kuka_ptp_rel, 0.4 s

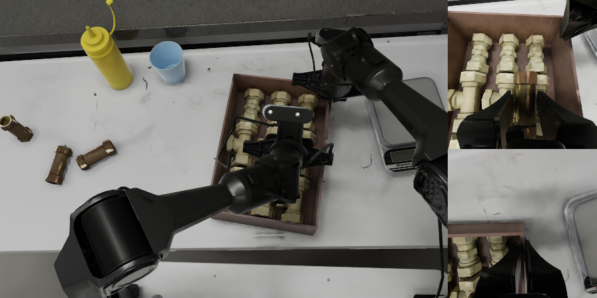R joints 25 117 -92 -8 59 39, 413 -122 75, 17 -2 -98, -15 -99 0, 4. L joints -58 110 -71 46 37 -83, 308 -37 78, 58 -11 -81, -17 -99 1, 30. Camera 4 1 845, 35 11 -93, 4 -99 -11

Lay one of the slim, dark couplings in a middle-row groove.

R: GRIP(0.0)
L: PTP_REL {A1 0.24, A2 -0.03, A3 0.27, A4 -0.12, A5 -0.50, A6 0.04}
L: GRIP(0.0)
